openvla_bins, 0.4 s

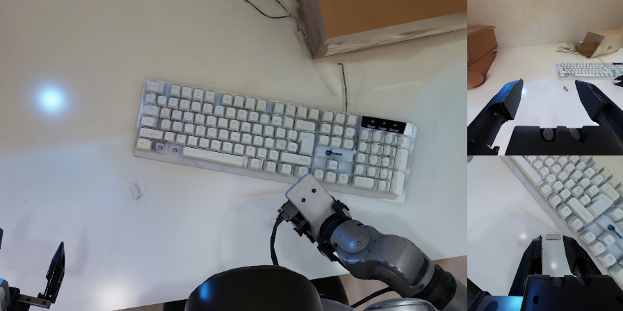R 100 71 928, -42 -33 84, 74 -67 11, 32. L -269 116 768, 21 -89 41, 98 20 -6, 80. Camera 945, 0 -16 -99

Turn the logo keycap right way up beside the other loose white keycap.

128 128 131 128 128 128 106 128 128 128 128 128 128 255
